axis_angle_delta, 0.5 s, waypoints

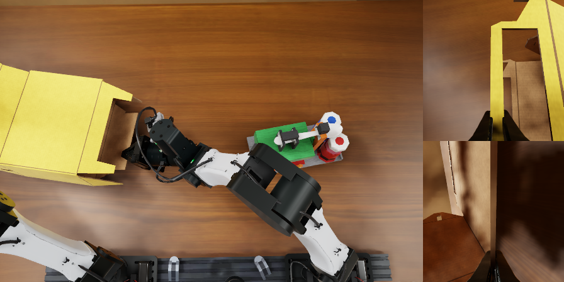R 280 236 44, 14 87 -47, -8 -46 -88, 3. L 376 584 148, 68 -10 -72, -15 -99 -1, 9. Camera 28 21 917, 31 0 -95, -1 -100 0

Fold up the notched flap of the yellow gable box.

right position: 0.2 -0.1 -0.1; rotation: -0.95 0.00 -0.32 0.7; gripper: 0.0
left position: 0.3 0.0 -0.1; rotation: -0.44 -0.88 0.16 0.4; gripper: 0.0
